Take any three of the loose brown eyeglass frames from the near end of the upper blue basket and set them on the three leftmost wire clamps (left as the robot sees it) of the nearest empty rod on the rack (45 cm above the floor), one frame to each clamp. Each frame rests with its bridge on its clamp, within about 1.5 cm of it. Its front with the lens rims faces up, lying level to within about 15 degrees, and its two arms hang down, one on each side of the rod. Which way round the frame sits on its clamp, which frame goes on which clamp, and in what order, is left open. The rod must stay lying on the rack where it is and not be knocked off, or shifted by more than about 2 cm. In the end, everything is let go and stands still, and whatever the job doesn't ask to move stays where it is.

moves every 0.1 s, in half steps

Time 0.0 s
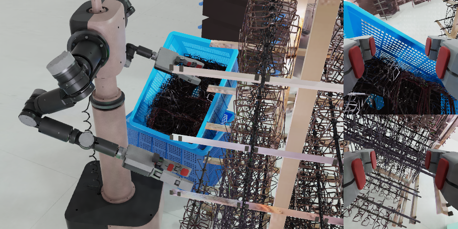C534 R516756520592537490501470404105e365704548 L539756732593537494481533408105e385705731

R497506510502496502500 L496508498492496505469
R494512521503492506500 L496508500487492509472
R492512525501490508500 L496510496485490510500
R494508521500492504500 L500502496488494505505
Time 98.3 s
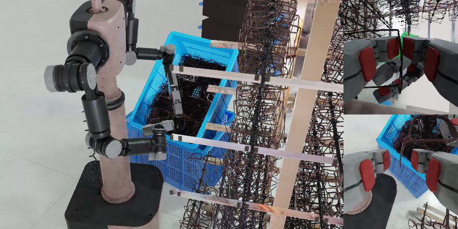C534 R481785646494554584598486516050e443718521 L509768645516522404492403476010e439724729

R500500500500500500461
R502500500500500500461
hold
R500500500500500500509
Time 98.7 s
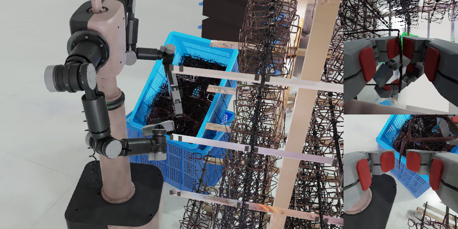C534 R481785646495555584598486515011e443718521 L509768645516522404492403477010e439724729

hold
hold
R500500500500500500506
hold
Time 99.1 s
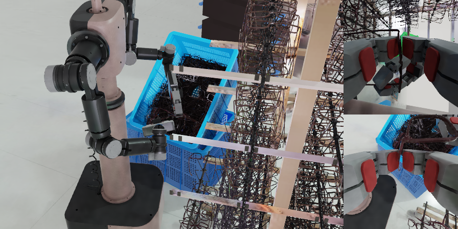C534 R481785646495554584598486515009e443718521 L509768645516522404492403477010e439724729

hold
hold
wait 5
L500500500500500500540
L500500500500500500540
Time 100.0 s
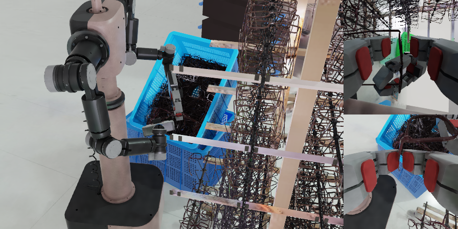C534 R481785646495554584598486515009e443718521 L509768645516522404492403477044e439724729

L500500500500500500539
L500498500500500500526
L500498500500500500508
hold
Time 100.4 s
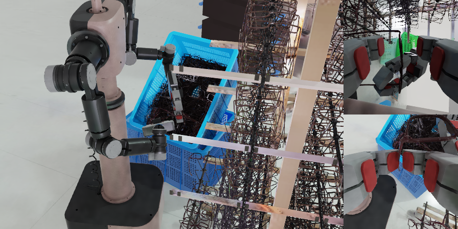C534 R481785646495554584598486515009e443718521 L509768645516522404492403477072e439724729

hold
hold
hold
hold
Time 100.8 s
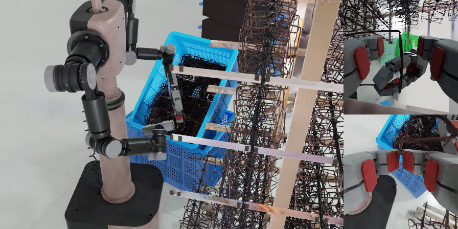C534 R481785646495554584598486515009e443718521 L509768645516522404492403477075e439724729

hold
hold
hold
hold
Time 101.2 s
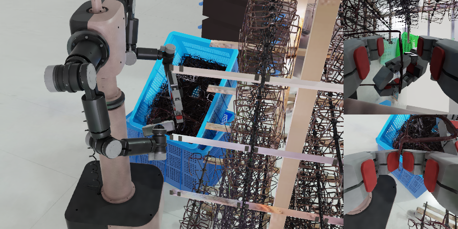C534 R481785646495554584598486515009e443718521 L510768645516522404492403477075e439724729

hold
hold
hold
hold
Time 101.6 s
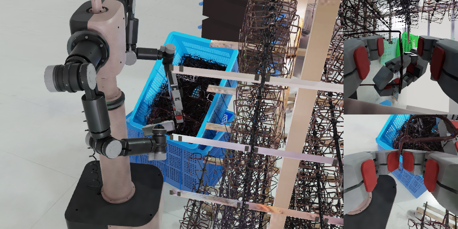C534 R481785646495554584598486515009e443718521 L510768645516522404492403477074e439724729

hold
hold
hold
hold
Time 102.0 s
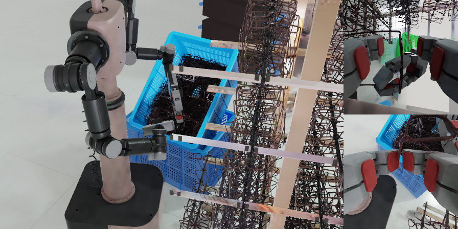C534 R481785646495554584598486515009e443718521 L510768645516522404492403477074e439724729

hold
hold
hold
hold
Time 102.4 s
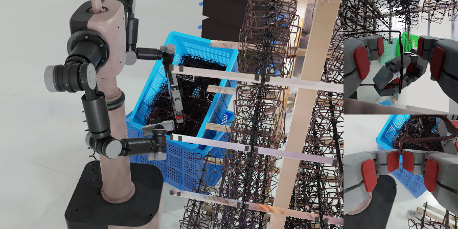C534 R481785646495554584598486515009e443718521 L510768645516522404492403477074e439724729

hold
hold
hold
hold
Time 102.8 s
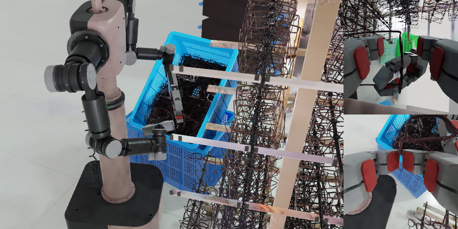C534 R481785646495554584598486515009e443718521 L510768645516522404492403477075e439724729

hold
hold
hold
hold
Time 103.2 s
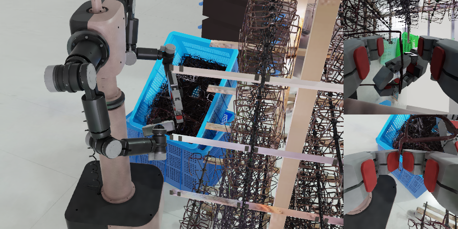C534 R481785646495554584598486515009e443718521 L510768645516522404492403477074e439724729

hold
hold
hold
hold
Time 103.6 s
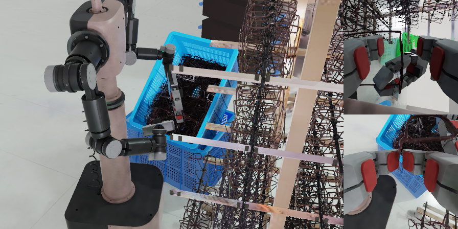C534 R481785646495554584598486515009e443718521 L510768645516522404492403477074e439724729

hold
hold
hold
hold
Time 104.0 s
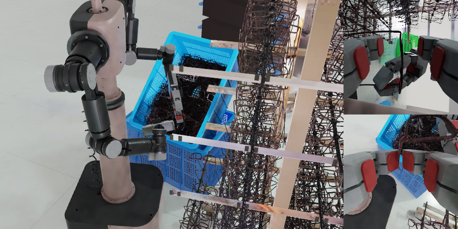C534 R481785646495554584598486515009e443718521 L510768645516522404492403477074e439724729

hold
hold
R503500494 L499498512
R507502487498504500500 L496496524
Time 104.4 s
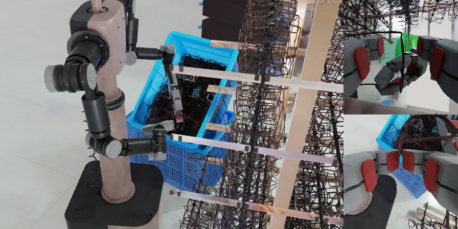C534 R481785646495554584598486515009e443718520 L509768647516522404492403476075e439724730

R507500487 L497496526502500502500
R505500487498504500500 L499496526
R507502487 L499496528
R507502487498504500500 L497496528502500502500
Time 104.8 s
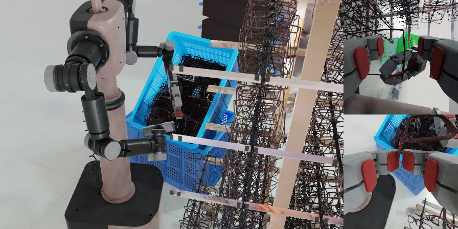C534 R483785643497556583598487512009e443717518 L509767653516523404493403475075e439724733

R507500487 L496496524
R508502483498504500500 L500500524507500505500
R510502481498506502500 L503504528513500509500
R512502479498506502500 L505504528513502507500
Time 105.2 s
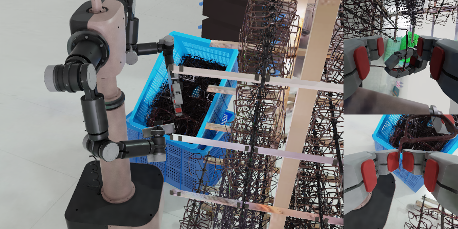C534 R484785640499557582599487510009e442717516 L509766658515529405497404471074e439724735

R512502477496508500500 L507502525511502507500
R512502477496508500500 L507504525513500509500
R514502477498506500500 L509506525515500509500
R514502475498506500500 L508506523517502508500
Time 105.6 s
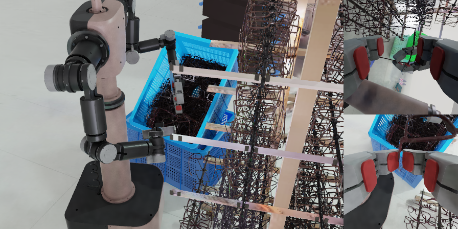C534 R487786635503559581599488505009e440716512 L510768664512539409504408461074e442723737

R510502479496506500500 L506504520515502509500
R510502479496506500500 L508504519513502509500
R514502477498508500500 L510506521515502511500
R514502475498508502500 L510506521517502510500
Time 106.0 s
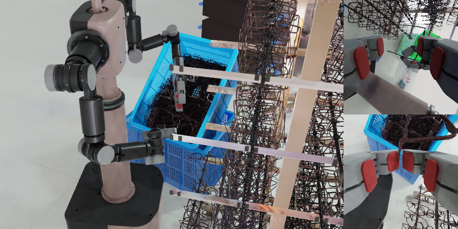C534 R490786630508560580599488499009e439715509 L511769668507550414511414451074e448722739

R510502479496506502500 L508506517515502507500
R512502479496506500500 L508506519513500507500
R514502477498506500500 L508506521515500511500
R514502477498506500500 L510506521517502510500
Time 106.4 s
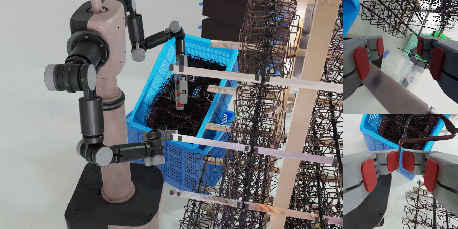C534 R493786625511562578599489494009e438714505 L513771673501561421517422440074e455720740

R510502481496506500500 L510504517515502509500
R510502479496506500500 L510504519513500509500
R514500477498508500500 L508506521515500507500
R514502477498508502500 L508508521515500507500
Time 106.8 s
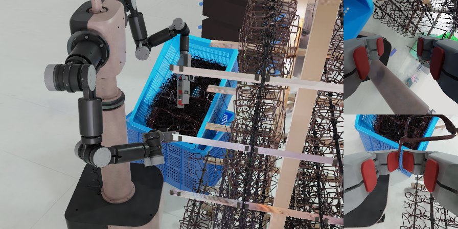C534 R496786620515564576599490489009e437713503 L515773678497570428522431431074e461718741

R510502479498506500500 L508506517513500507500
R512500479496506500500 L510504517513498505500
R512502477496506502500 L508506519515498505500
R514502475498506500500 L508506519515498505500
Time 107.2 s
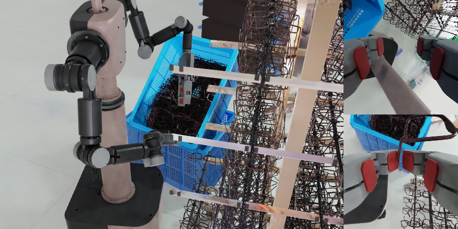C534 R498787615518566573598490485009e436711500 L516774682495577436526439425074e466716741

R512502479498506500500 L508506515510498503500
R510502481496506500500 L508506517512496503500
R514502477496508500500 L508506519514494503500
R514502475498508500500 L508506519512496501500
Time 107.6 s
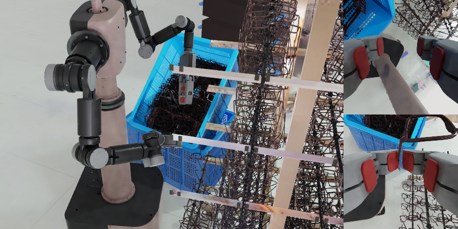C534 R501787611521567571598490480009e435710498 L518776686494582443530447420075e468715740

R510502479498506500500 L506506516510496501500
R510502481496506502500 L506506518512494499500
R514502477496506502500 L506506518512494499500
R516500474498506500500 L506506518512494499500e500500504
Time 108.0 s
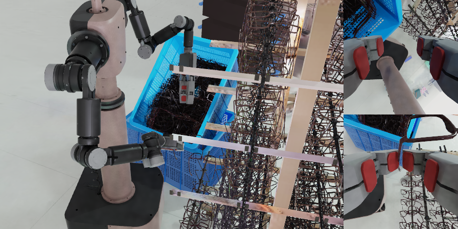C534 R503788606524569568596491475009e435709496 L519777690497587452533455417075e469715739

R512502479498506500500 L506506516510496499500
R510502481496506500500 L504506516510496497500
R512502479496506500500 L506506520512492495500
R514502477498508500500 L506508520514492497500
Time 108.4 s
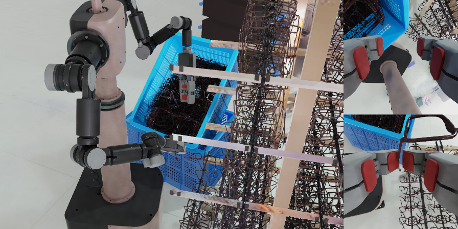C534 R506788601527570566595491470009e434707494 L521779695502592460537462415075e468716739

R510504481498506500500 L503506514510494497500
R508506481498504500500 L506506516510494495500
R512508479498506500500 L506508522513490493500
R512508477496508502500 L506508520513490491500
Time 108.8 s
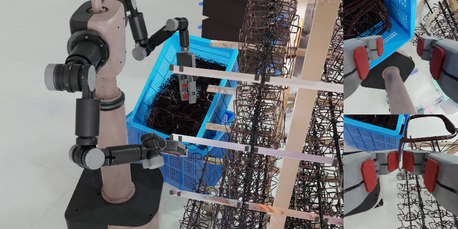C534 R508789597530571564594490467009e433707493 L522780699508594468540467414075e466717738

R510510479496506502500 L506510520513488489500
R512514483498504500500 L506510522515486488500e467518475
R509514485 L504510520513490491500e469514473
R507516485498504500500 L504508518513490487500
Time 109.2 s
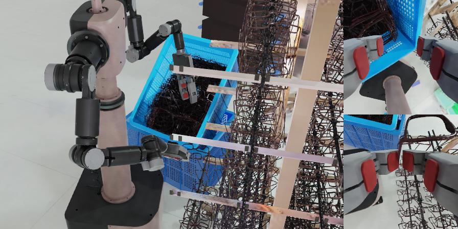C534 R510792593531573561593491463009e433706493 L524782703518596479545473415075e460721734

R507520487 L506508522515486484500
R503520490500502500500 L502510518511488487500
R503522492 L502510518513488485500
R503524492498502500500 L504510522515486484500e444514479
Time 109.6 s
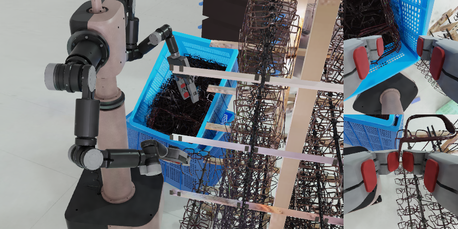C534 R512797590533573560592490461009e432708494 L526783709533594493552476418075e448724732

R501522492 L502510518513490487500e447510477
R500524496 L504508518511488485500
R500528498 L502510518513488485500
R500526498 L502512520513488487500
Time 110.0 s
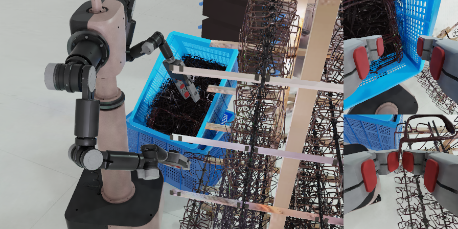C534 R512802589533574559592490461009e431710496 L528785713544590505557476421075e437726730

R500526498 L504510520513488487500
R500528498 L504510520513488485500
R500528498 L502510520513488485500e450498487
R500516498 L499508510507494493500e466496481
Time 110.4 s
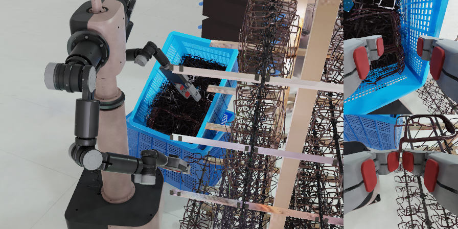C534 R512808589533574559592491461009e430712499 L529787717553583517561477424075e429726729

R500514498 L501510510505492493500
R502524498 L506510520511488487500
R500528498 L506512520513490487500
R500514500 L503508510507496493500
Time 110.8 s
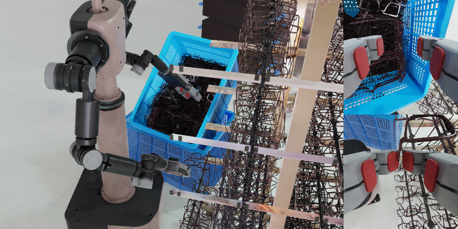C534 R512812588533574559592491461009e429714501 L531788720558577526564476427075e425726728

R500514502 L505510510504496496500
R500522500 L514514515505494493500e493498493
R500524500 L514514517507494493500e495498490
R502514502 L505510512504496496500
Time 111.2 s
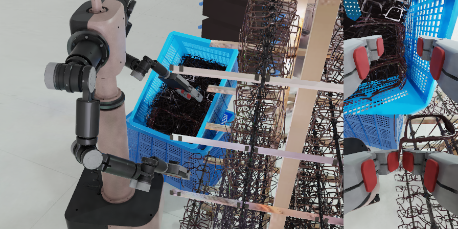C534 R512816588533574559592491461009e429715504 L533791723560573531566476429075e424725727

R502508504 L507510507
R500510504 L511514507
R500510504 L511514509502498500500
R502508504 L511512507
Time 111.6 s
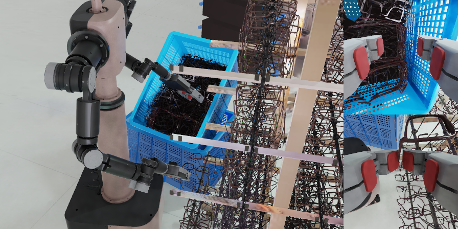C534 R512818589533574559592491461009e429716506 L534793724560573533567476429075e425726728

R502508504 L509510505
R500506504 L509508505
R500504502 L506506503
R502504502 L504506504
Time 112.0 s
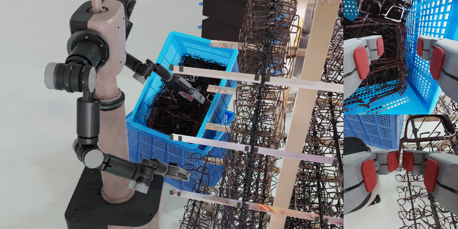C534 R512820590532574559592491461009e429717507 L536795725560573533567476430075e427726728

R502504504 L506506503
R502502504 L506506503
R502502504 L504506504
R500502504 L504506504
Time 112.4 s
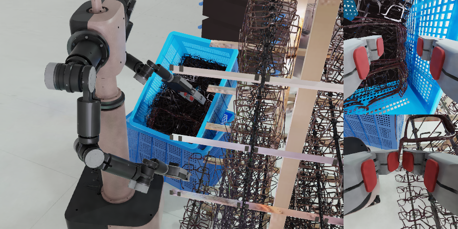C534 R512821591533574559592491461009e430717508 L537797726560573533567476430075e427726729

R500502502 L504506504
R500502502 L504504502
R500502502 L504504502
R502502502 L504504502
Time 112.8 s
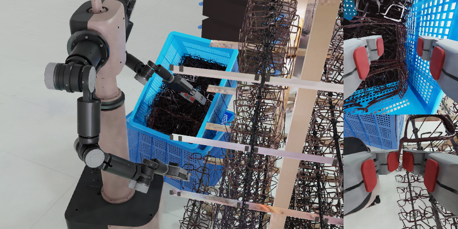C534 R512821591532574559592491461009e430718509 L538798726560573533567476430075e428726729

R500502502 L502502504
R500502502 L502502502
R502502502 L502504502
R502500502 L504504502
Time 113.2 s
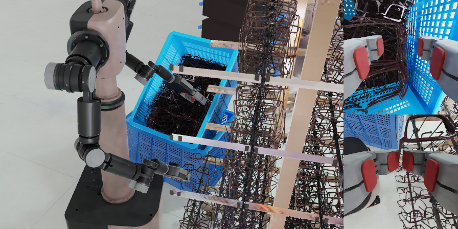C534 R512822591532574559592491461009e430718509 L539798727560573533567476430075e428726729

R500502502 L504504502
L502502502
R500502502 L502502502
L504504502
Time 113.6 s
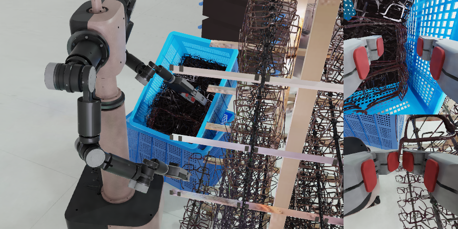C534 R512822592532574559592491461009e430718510 L539799727560573533567476430075e429726730

R500500502 L502504502
R502500502
hold
hold
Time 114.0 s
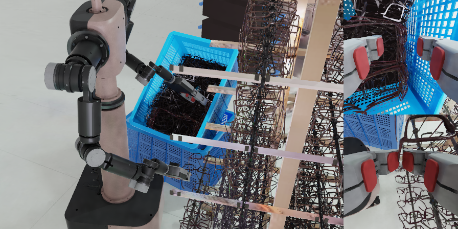C534 R513822592533574559592491461009e431718510 L540799727560573533567476430075e430726730

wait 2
R503506510502502502500 L509510505500500498460
R506510520 L517516508500500498460
R508512523502502502500 L517518510502500500492
R508508517 L513512509
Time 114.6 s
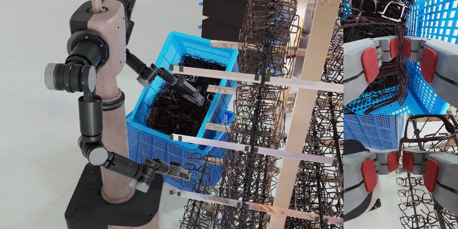C534 R514824596532573560591493460009e433719514 L542803729561572533567476430024e432726731

R506508518502500502500 L513512509500500500510
R508510521504500504500 L515516511
R510510523 L517518512
R508506517502502502500 L513512509
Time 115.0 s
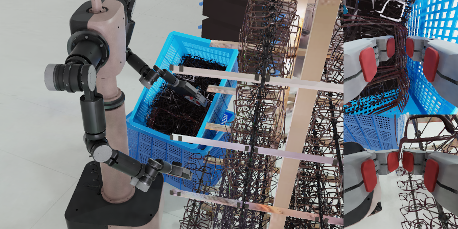C534 R515826600531573561591495459009e436720519 L546806731561572533567476430029e434726732

R506508516 L513512509
R508510519502502502500 L515516509
R508510523504502504500 L517516510
R506506516 L513512509
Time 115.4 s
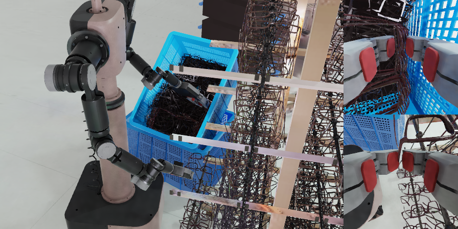C534 R517828603531572562591497458009e438720524 L549809732561572533567476430029e437726733

R505504512 L509508505
R505508512 L506508503
R501510510 L508506503
R501510506 L509506505
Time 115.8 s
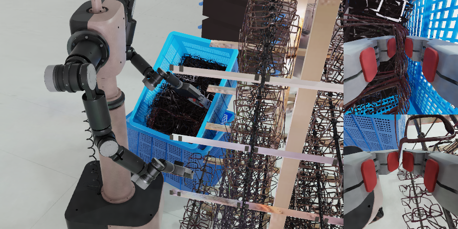C534 R517830606531572562591498458009e440720526 L550811733561572533567476429028e439726733

R502504504 L499504506502498500500
L489500507504496502500
L487498507505496506500
L487500507503496506500
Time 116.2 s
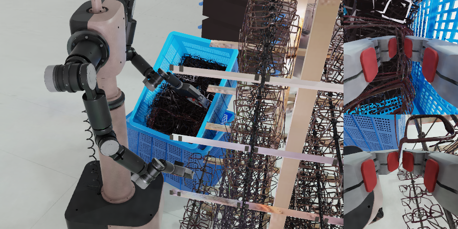C534 R517830606531572562591498458009e441719527 L548811736558573537569480431026e439726732

L489500507502494504505
L487500509502494504500
L487500509503494506500
L487500509505494506500
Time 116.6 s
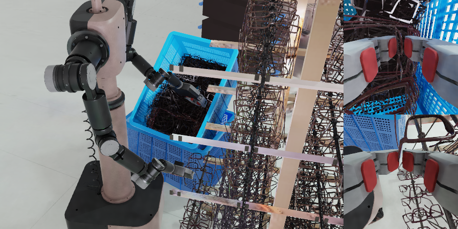C534 R517830606531572562591498458009e441719527 L545811737554574541573484434025e441725729

L491500507505496506500
L491504509503496506500
L495502507
L499504506502496504500
